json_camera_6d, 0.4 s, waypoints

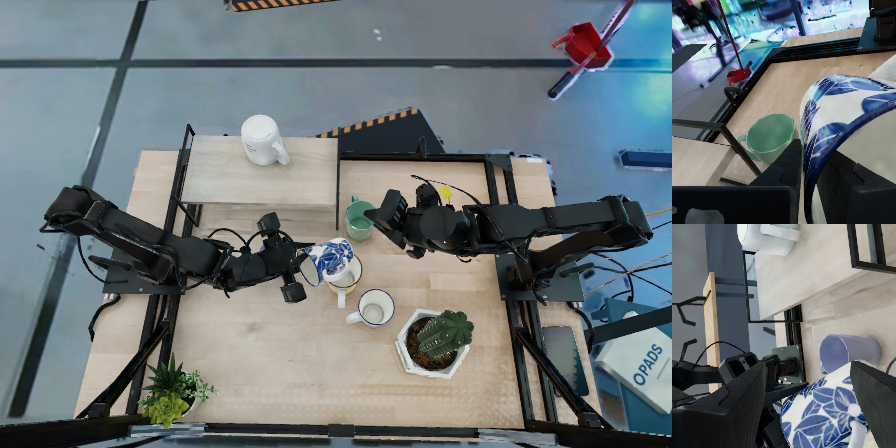R 76 -8 794, -78 -21 59, 47 44 77, 45. L -54 51 850, 82 -28 51, 35 93 -5, 6. Camera 1037, 0 -40 -92
{"right": {"position": [0.076, -0.008, 0.794], "rotation": [0.418, -0.876, 0.242, 0.471, 0.436, 0.767], "gripper": 0.045}, "left": {"position": [-0.054, 0.051, 0.850], "rotation": [0.458, -0.219, -0.862, 0.352, 0.935, -0.051], "gripper": 0.006}}

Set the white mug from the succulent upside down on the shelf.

{"right": {"position": [0.081, 0.016, 0.780], "rotation": [0.398, -0.834, 0.383, 0.392, 0.532, 0.751], "gripper": 0.046}, "left": {"position": [-0.054, 0.008, 0.842], "rotation": [0.450, -0.104, -0.887, 0.439, 0.891, 0.118], "gripper": 0.000}}
